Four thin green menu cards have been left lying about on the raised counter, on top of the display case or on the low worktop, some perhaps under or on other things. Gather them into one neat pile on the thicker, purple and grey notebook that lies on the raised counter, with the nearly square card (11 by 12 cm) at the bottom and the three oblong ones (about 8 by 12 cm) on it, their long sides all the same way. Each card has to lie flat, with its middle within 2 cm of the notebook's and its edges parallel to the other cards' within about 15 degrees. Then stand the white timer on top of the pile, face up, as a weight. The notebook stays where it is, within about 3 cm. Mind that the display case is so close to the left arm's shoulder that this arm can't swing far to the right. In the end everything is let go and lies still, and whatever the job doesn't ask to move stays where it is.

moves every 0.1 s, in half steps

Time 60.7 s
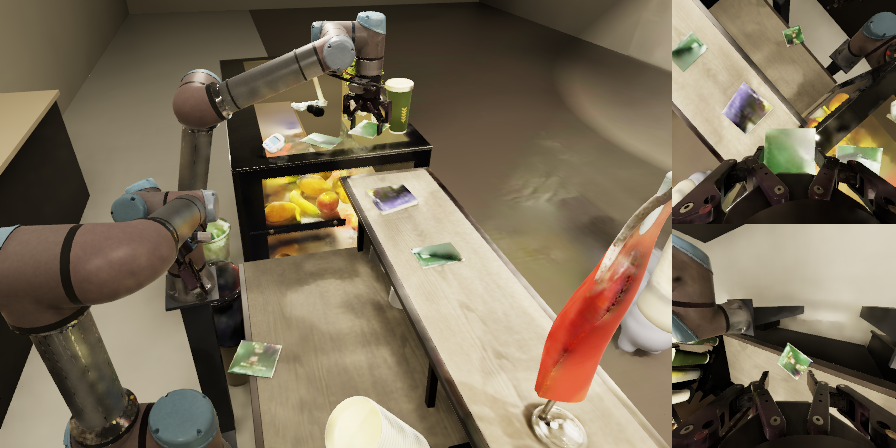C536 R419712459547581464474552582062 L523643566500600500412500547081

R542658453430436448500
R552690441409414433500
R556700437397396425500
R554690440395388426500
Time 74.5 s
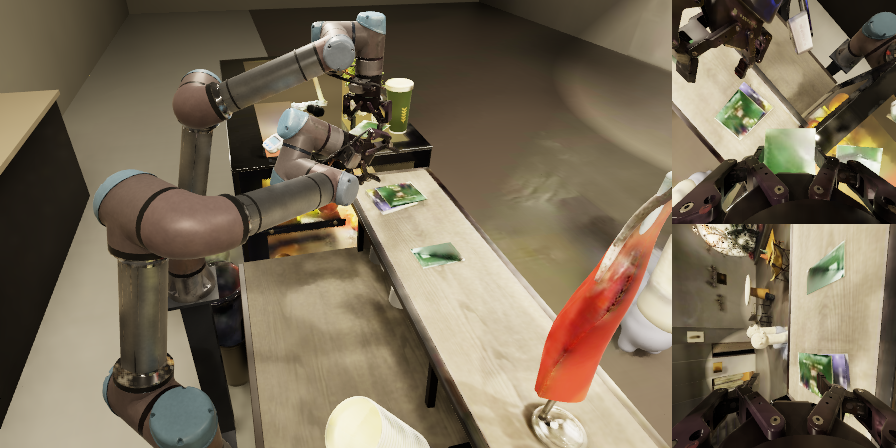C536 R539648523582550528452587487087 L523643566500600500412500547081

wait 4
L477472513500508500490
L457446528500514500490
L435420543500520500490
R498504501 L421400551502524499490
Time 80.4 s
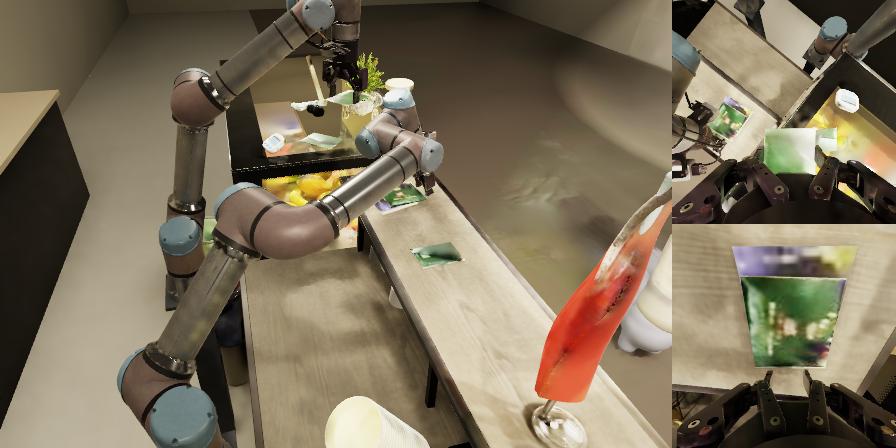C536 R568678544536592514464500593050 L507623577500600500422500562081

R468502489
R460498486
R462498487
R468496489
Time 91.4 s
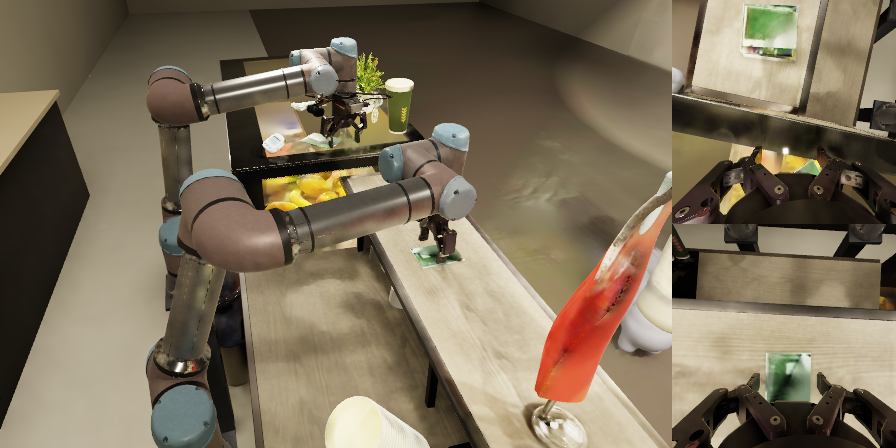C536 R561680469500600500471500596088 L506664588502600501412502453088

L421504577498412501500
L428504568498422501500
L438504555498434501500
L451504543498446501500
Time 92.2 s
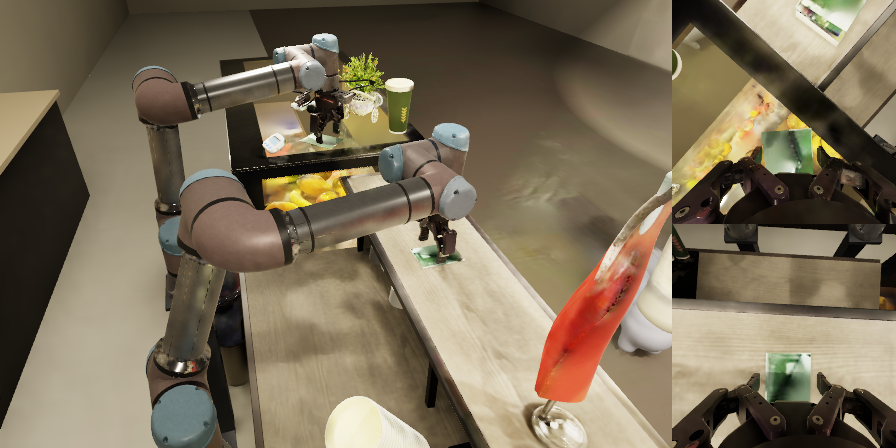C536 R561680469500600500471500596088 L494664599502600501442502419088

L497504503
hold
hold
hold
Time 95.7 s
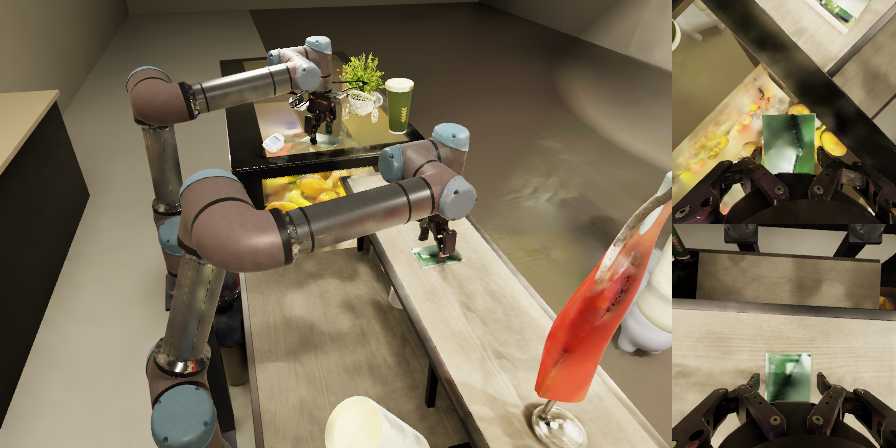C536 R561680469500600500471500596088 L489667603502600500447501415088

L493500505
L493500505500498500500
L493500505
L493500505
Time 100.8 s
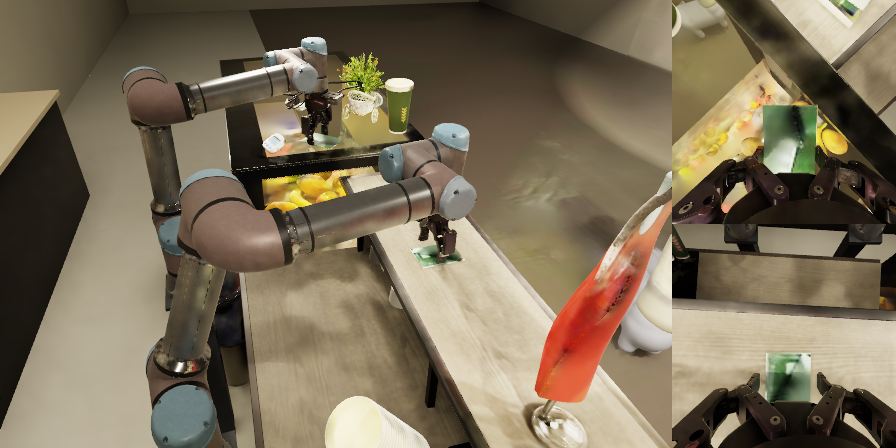C536 R561680469500600500471500596088 L486668605502600501449502414082

L500500500500500500460
L500500500500500500460
L500500500500500500460
L500500500500500500460
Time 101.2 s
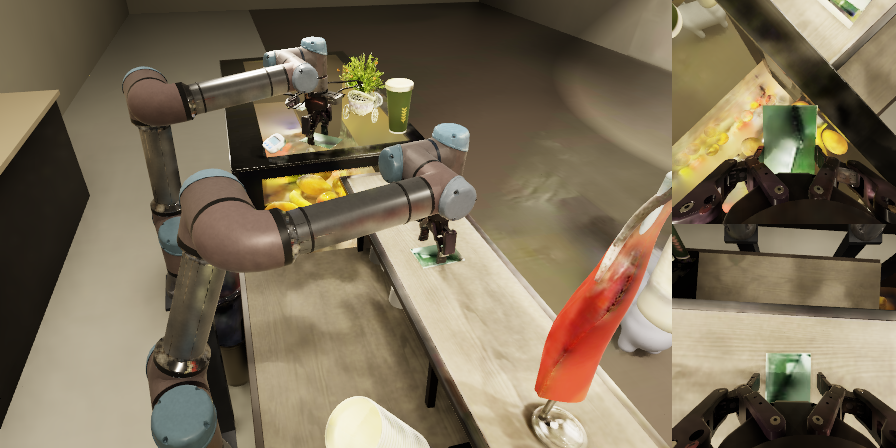C536 R561680469500600500471500596088 L486668605502600501449502414081

L500500500500500500460
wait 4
L500486500
L500472500
L483434496
L468400491
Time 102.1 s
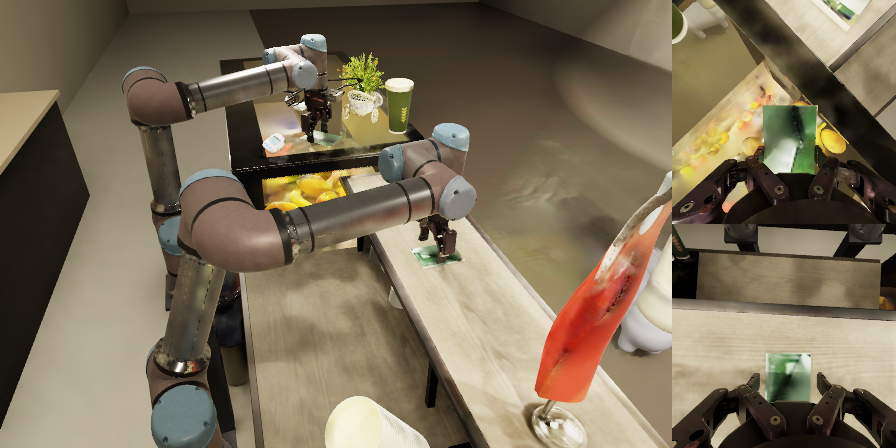C536 R561680469500600500471500596088 L485664605502600501449502414081

L437382482
L410372474
L420402478
L439432483
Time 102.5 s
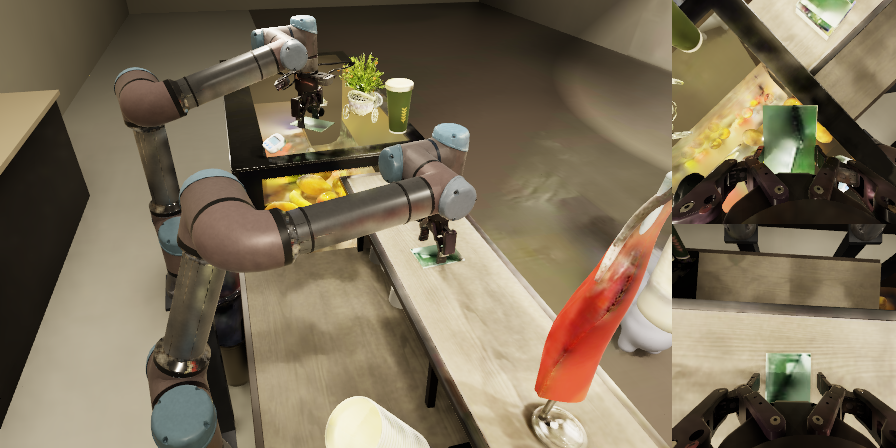C536 R561680469500600500471500596088 L477651602502600501449502414081

L464462491
L481480495
L490490497
L496494500
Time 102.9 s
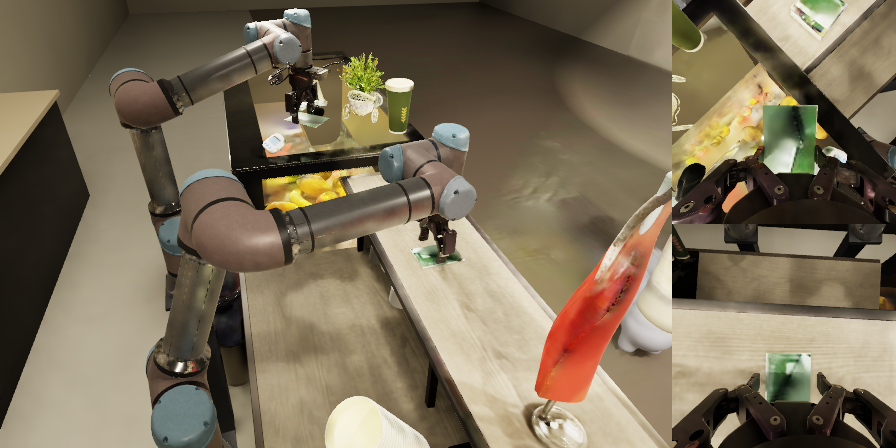C536 R561680469500600500471500596088 L474648601502600501449502414081

L498496501
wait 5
L504502499501502502490
L514504497501510502490
L529508491501520502490
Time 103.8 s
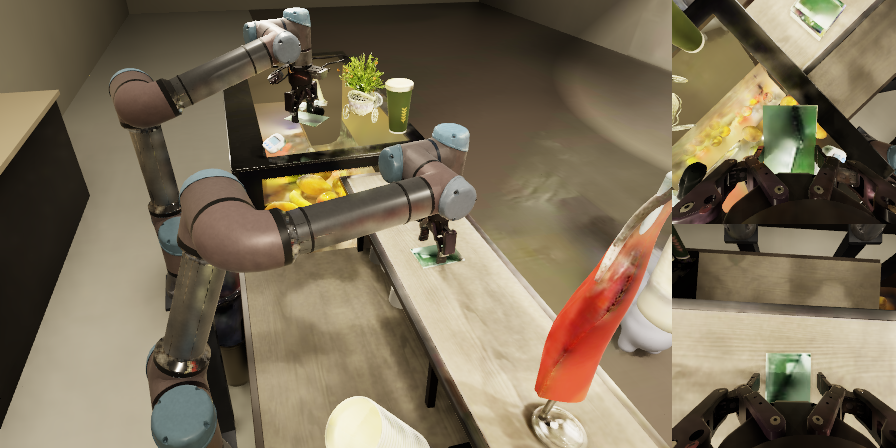C536 R561680469500600500471500596088 L474647601502600501448502415081

L547512483501534502490
L565516474502548499490
L585518466502564499490
L601522456504576499490
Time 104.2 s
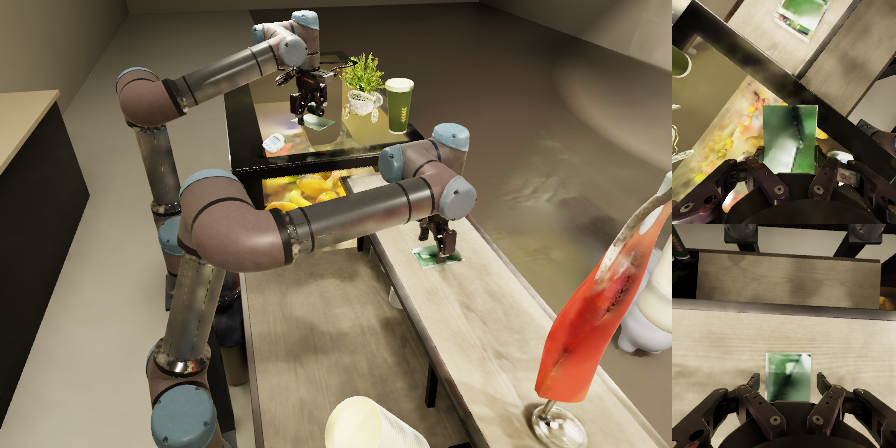C536 R561680469500600500471500596088 L481649598502600501433502425081

L616526445504588500490
L629530434504598500490
L639534421506608500490
L647538409506614500490
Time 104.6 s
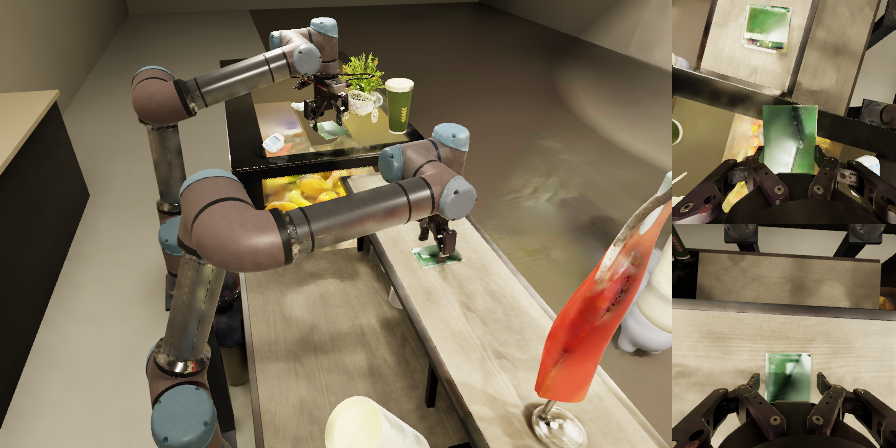C536 R561680469500600500471500596088 L496652591503600502410503457081

L650542397506620500490
L652544385506624500490
L651546375506626500490
L647546366506626500490
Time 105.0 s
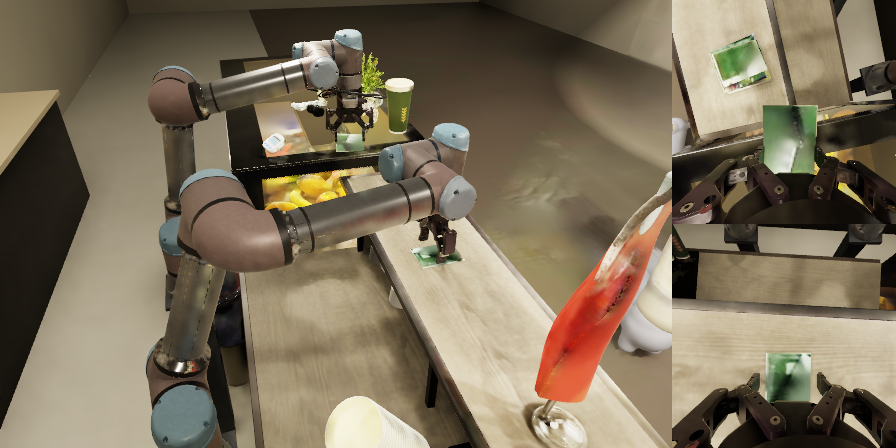C536 R561680469500600500471500596088 L514657578504600503400504507081

L640548360506626500490
L632548355506622500490
L623548354507618501490
L613546356507612501490
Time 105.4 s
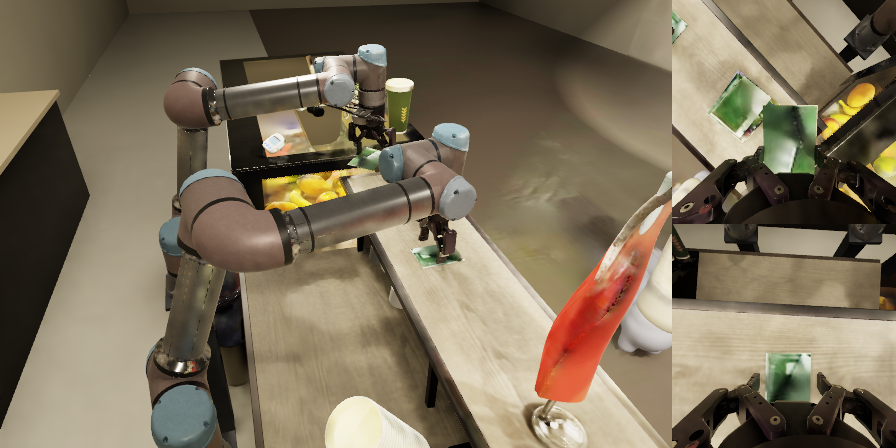C536 R561680469500600500471500596088 L530663561506600503416503555081

L600544361507604501490
L587542368506596500490
L573538380506584500490
L560532396504572500490
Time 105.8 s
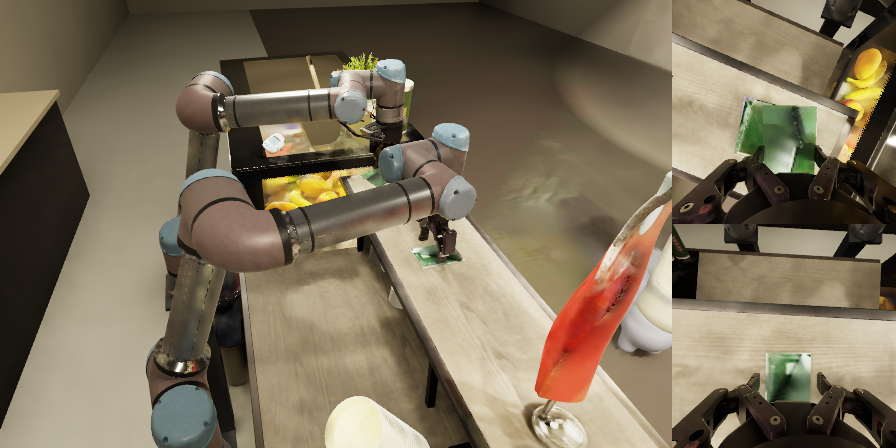C536 R561680469500600500471500596088 L541668546507600503445501584081

L546526417504558500490
L534518439502542499490
L521512461502526499490
L513508478500514500490
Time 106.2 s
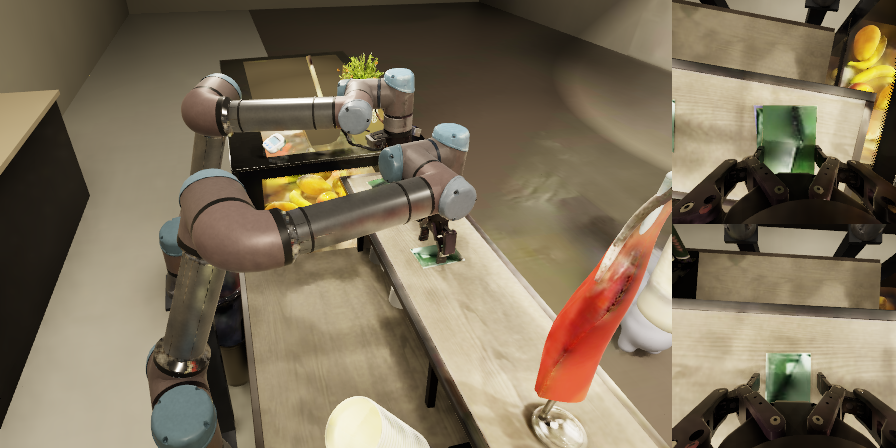C536 R561680469500600500471500596088 L546670537507600503462500593081

L506504487500508500490
L504502494
L501502497
L501502497
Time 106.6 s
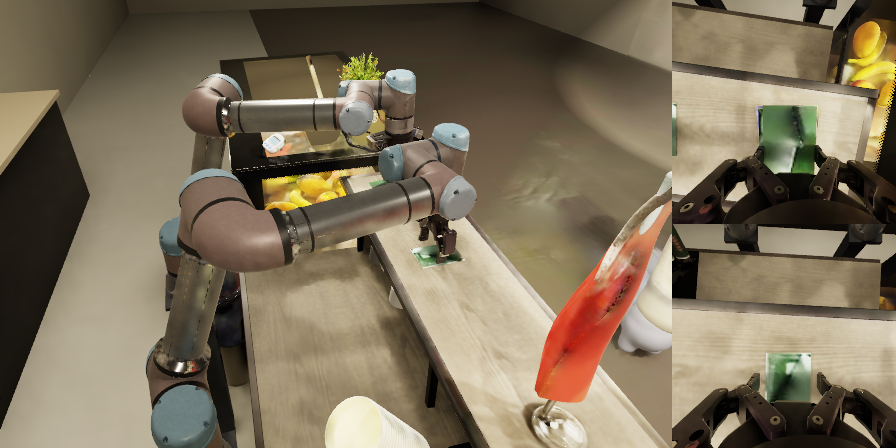C536 R561680469500600500471500596088 L546671536507600503465500594081

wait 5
L498512501
L498524501
L498534501
L500532500
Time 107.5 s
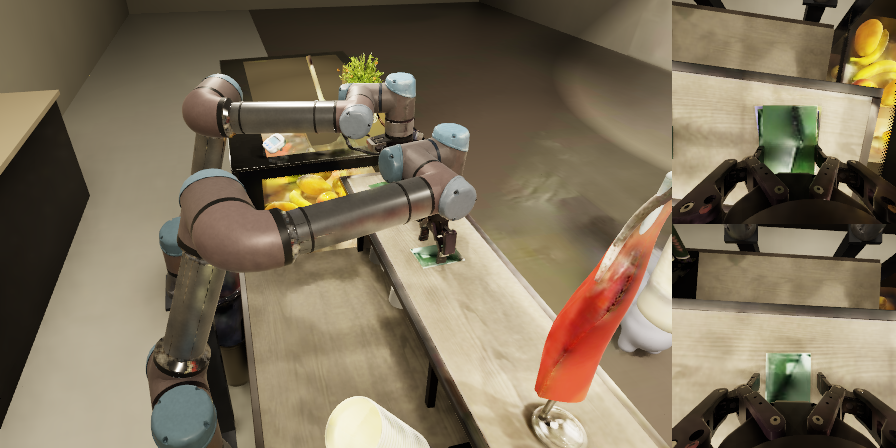C536 R561680469500600500471500596088 L547673536507600502465500594081

L500528500
L500518500500500500514
L498510501500500500507
L498504501500500500507
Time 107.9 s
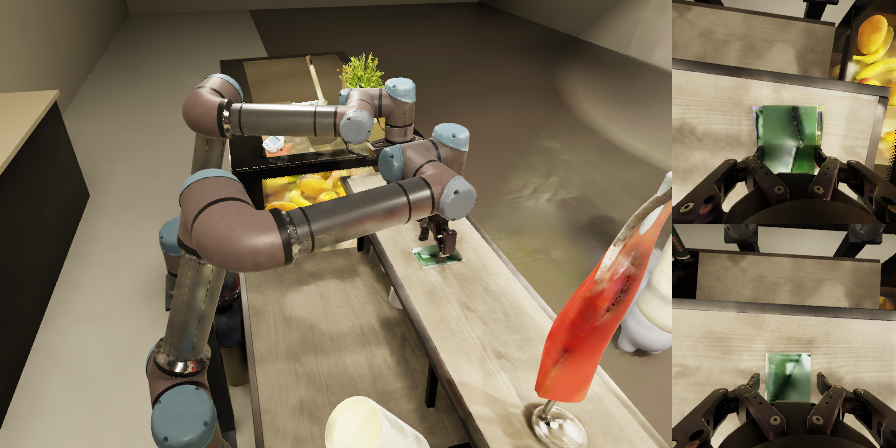C536 R561680469500600500471500596088 L547676536507600502465500594081

L498502501500500500507
L498488501500500500506
L498474501
L466446507502494495500
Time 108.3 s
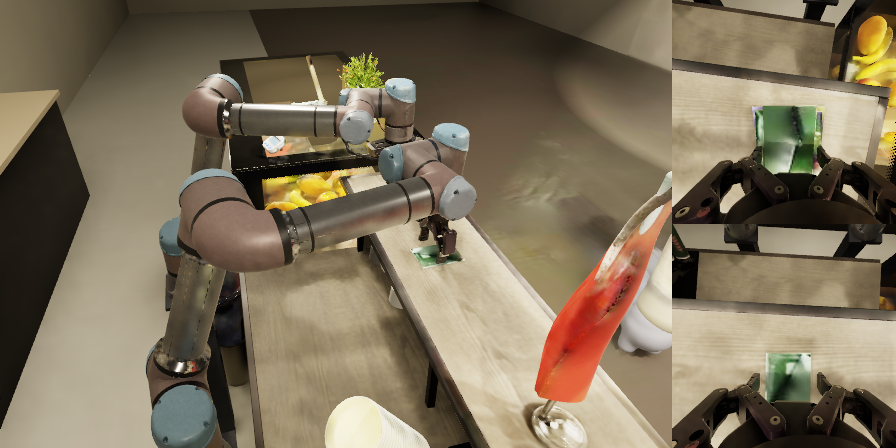C536 R561680469500600500471500596088 L546676536507600503465500594088

L434420511504488490500
L435428511504488490500
L446448511505490491500
L466470507502494495500
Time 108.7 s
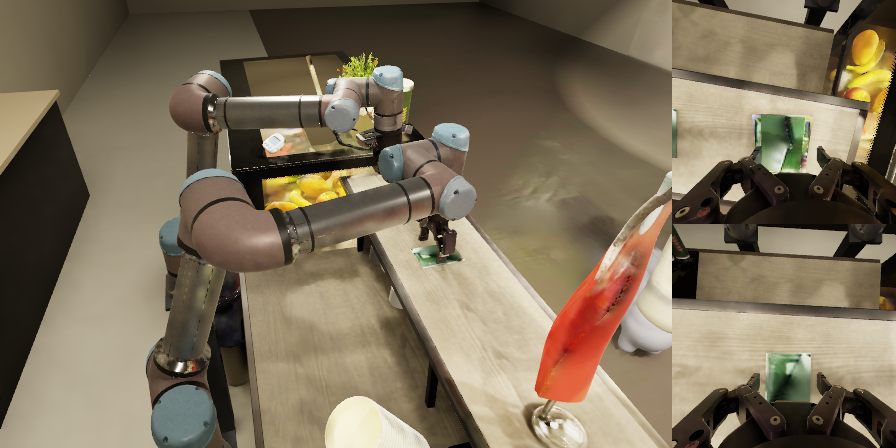C536 R561680469500600500471500596088 L540668537510599504461500592088

L483484505
L490492502
L496494501
L498496501
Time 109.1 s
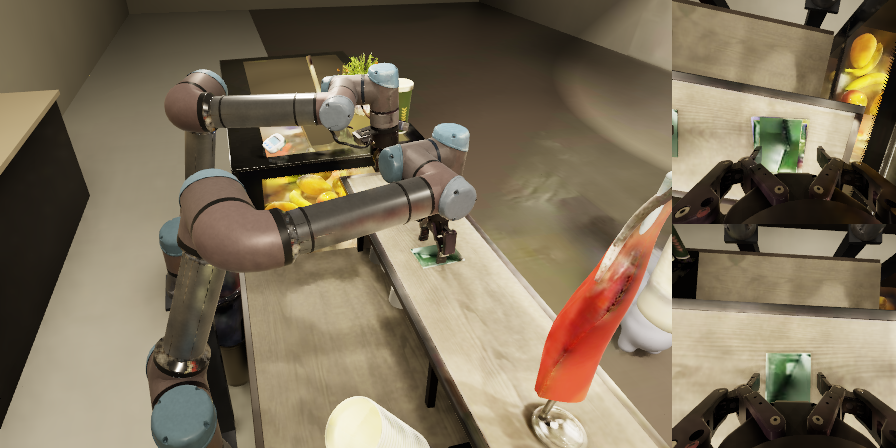C536 R561680469500600500471500596088 L538666538511599505460500592088

hold
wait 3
L484492519
L437470568501496497500
L365442636501492493500
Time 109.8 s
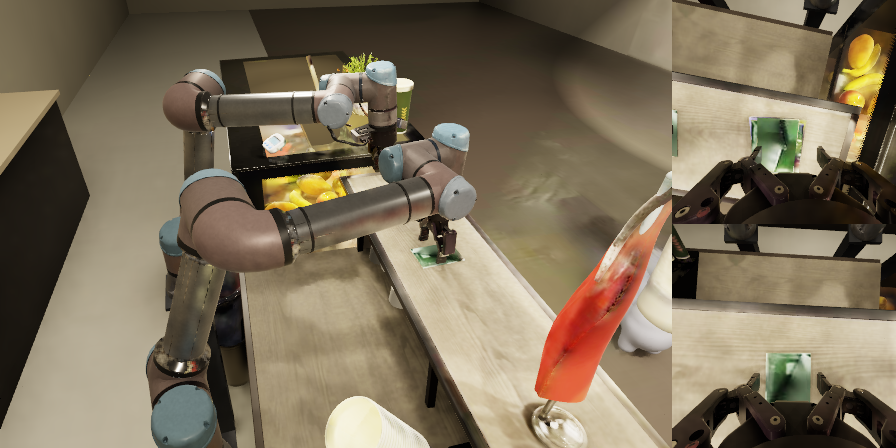C536 R561680469500600500471500596088 L536665540512599505460500592088

L277420697503488490500
L300432673503490490500
L346452626501492493500
L297452635503490492500
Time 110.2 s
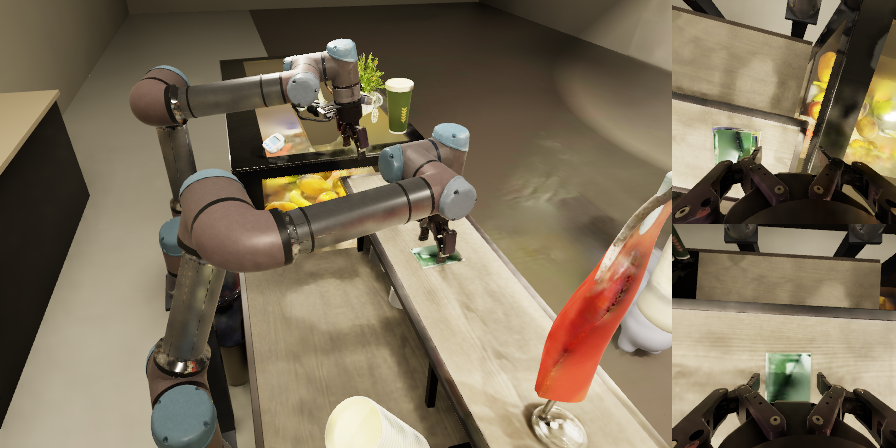C536 R561680469500600500471500596088 L513656561515599507456501590088

L231454646504488490500
L263462623503488492500
L316474589502492495500
L286482579504490494500
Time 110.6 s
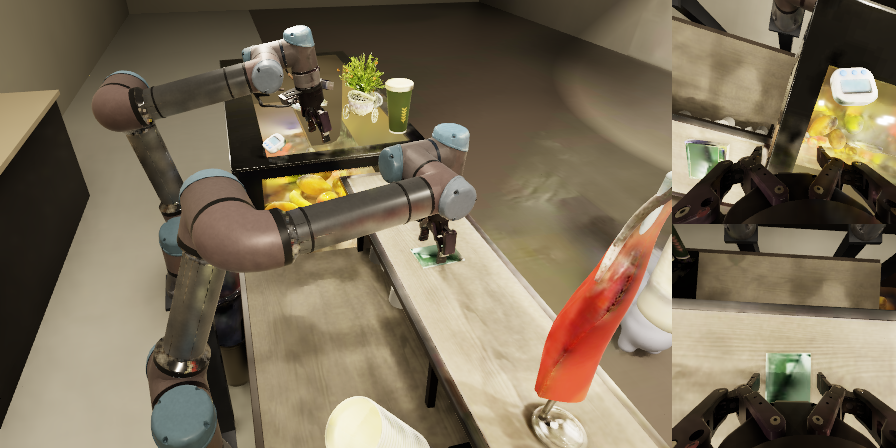C536 R561680469500600500471500596088 L487651576518598509452501588088

L257492571506488493500
L292496557506490493500
L290502545506490493500
L332508528506492493500
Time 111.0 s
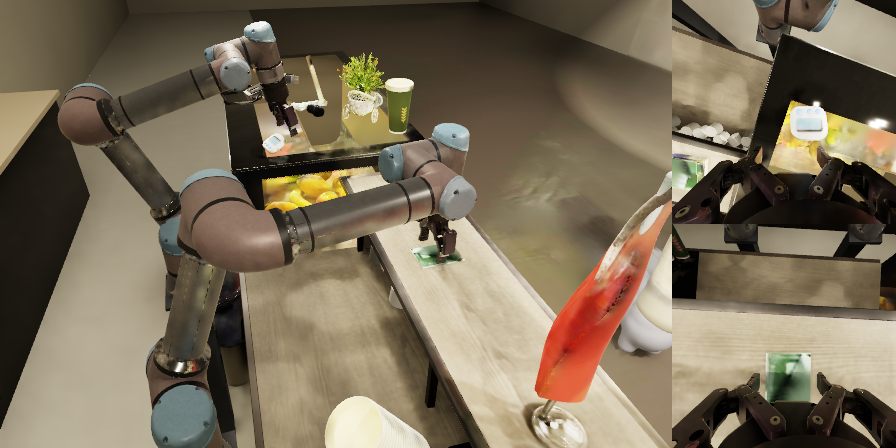C536 R561680469500600500471500596088 L461650583521597512448500586088

L382508517503494497500
L424506509
L458504504
L479504502
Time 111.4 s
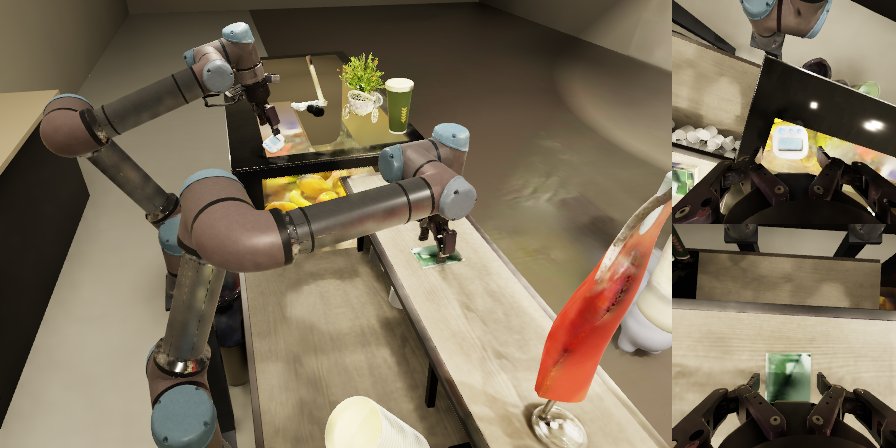C536 R561680469500600500471500596088 L450651585522597514447500585088

L492502501
L496502500
hold
hold
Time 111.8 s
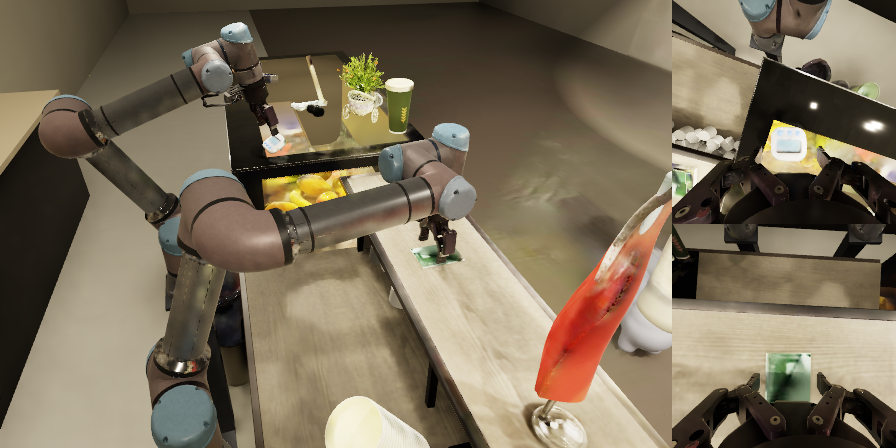C536 R560680469500600500471500596088 L449651585522597513446500584088

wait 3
R500502500
R500504500
R500506500
R500508500
R502508499
R502508499
R502508499
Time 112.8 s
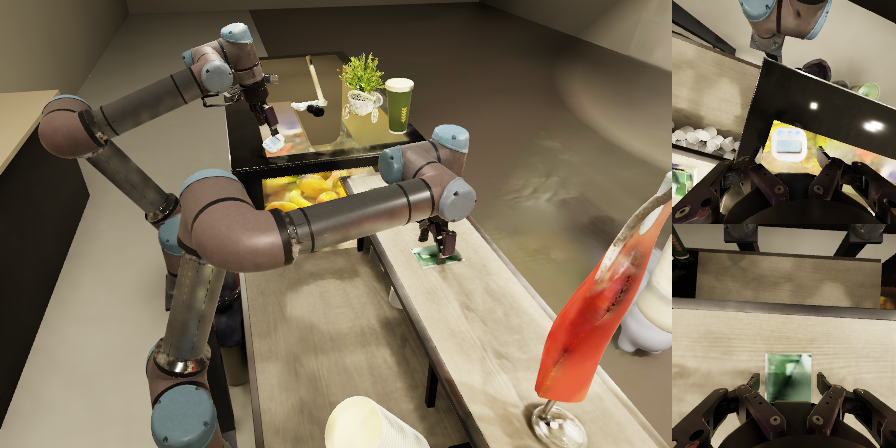C536 R560681469500600500471500596088 L449651585522597513447500585088

R502508499
R502508499
R500508500
R500508500
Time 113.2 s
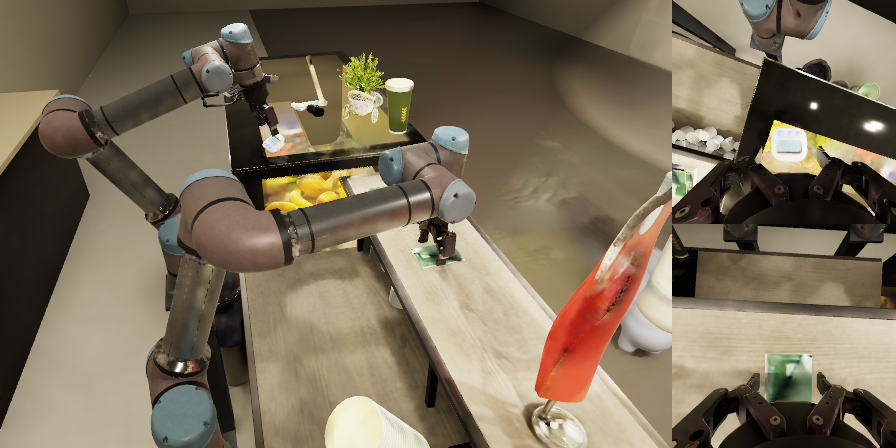C536 R561682469500600500471500596088 L449651585522597513447500585088

R500510500
R502510499
R502508499
R502506499
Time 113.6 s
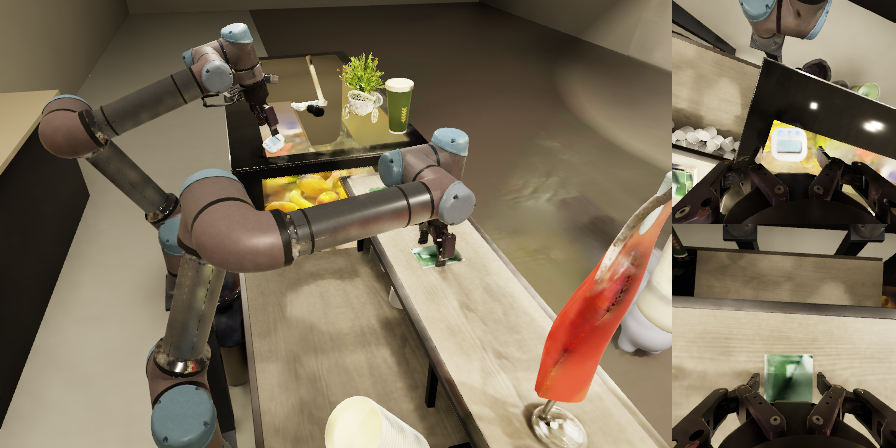C536 R561683469500600500471500596088 L449651585522597513447500585088

R500506500
R500506500
R500506500
R500506500
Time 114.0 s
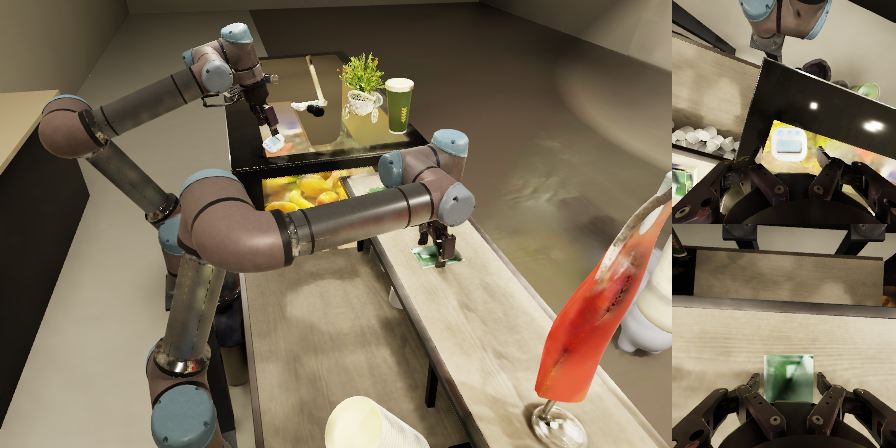C536 R561683469500600500471500596088 L449651585522597513447500584088

R500504500
R500506500
R500506500
R500504500
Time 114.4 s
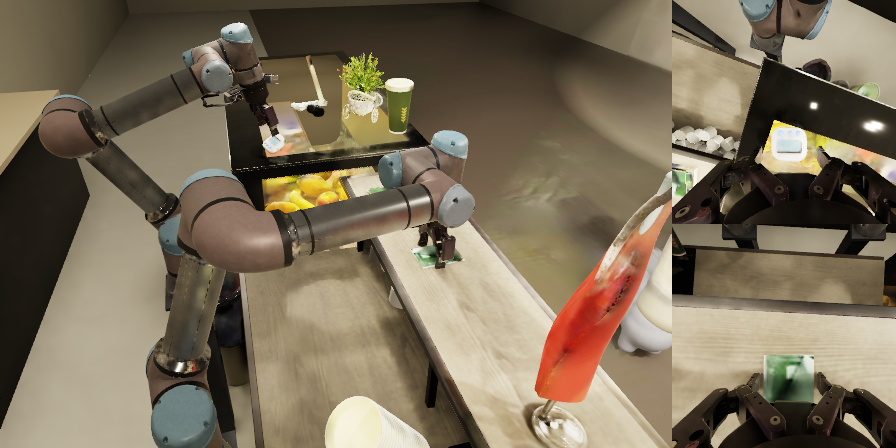C536 R561684469500600500471500596088 L449651585522597513447500584088

R500504500
R500506500
R500504500
R500500500
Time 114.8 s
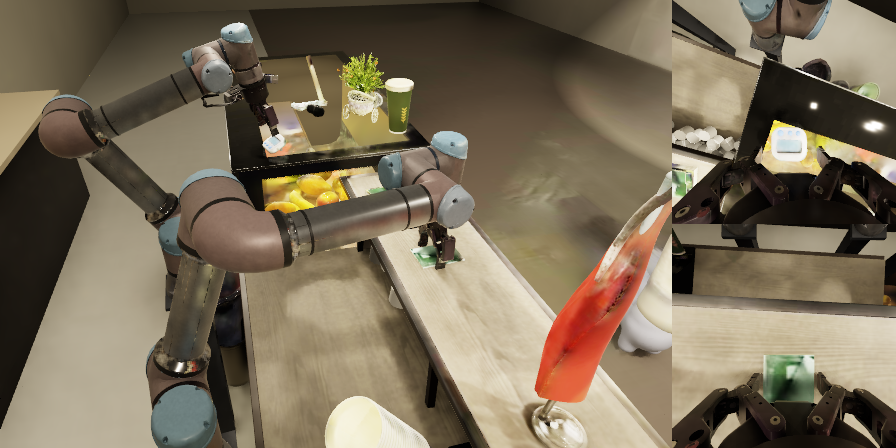C536 R561684469500600500471500596088 L449651585522597513447500584088

hold
R500498500
R500496500
R499494498
R500494500
R500494500
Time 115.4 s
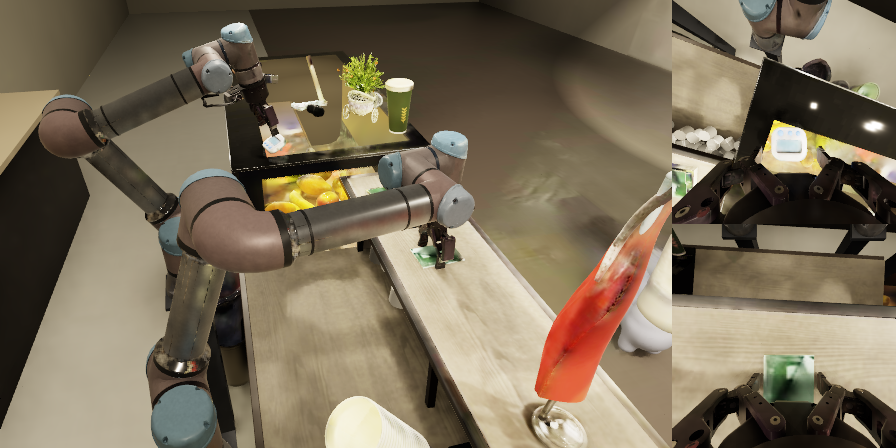C536 R561684469500600500471500596088 L449651585522597513447500584088

R500496500
hold
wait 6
R500500500500500500491
R500500500500498500491
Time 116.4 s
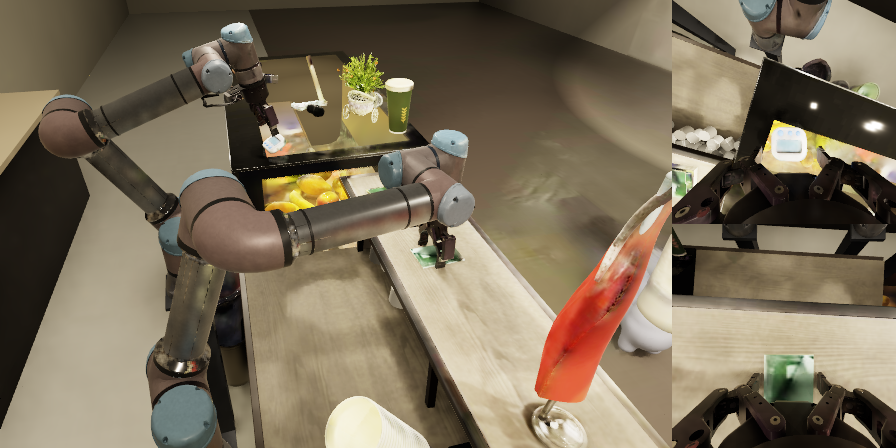C536 R561684469500600500471500596088 L449651585522597513447500584088

R500500500500498500460
R500500500500498500460
R500500500500500500460
R500502500500500500460
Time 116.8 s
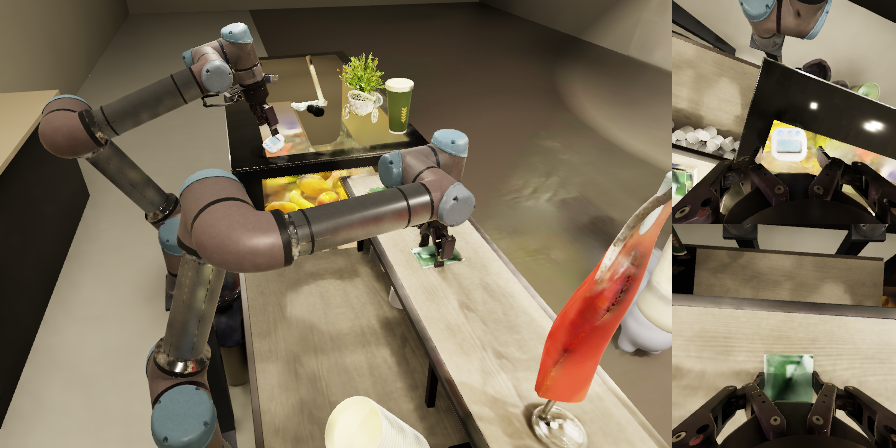C536 R561683470500600500470500595075 L449651585522597513447500584088

R497498499500500500460
R497498499500500500460
R497498499500500500460
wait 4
R500484500
R500472500
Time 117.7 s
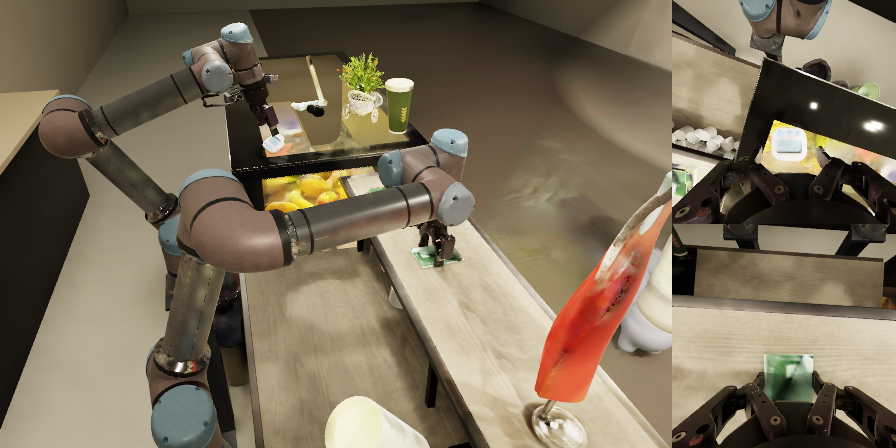C536 R560683469500600500470500595075 L449651585522597513447500584088

R493444526500494500490
R484420552500488500490
R484432552500488500490
R487452542500490500490
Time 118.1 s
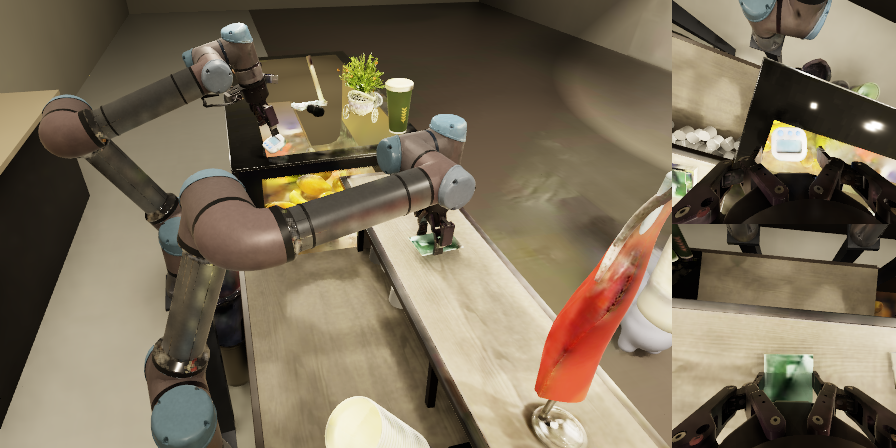C536 R559675473500600500467500594075 L449651585522597513447500584088

R493472526500494500490
R497488514
R499496509
R500498506
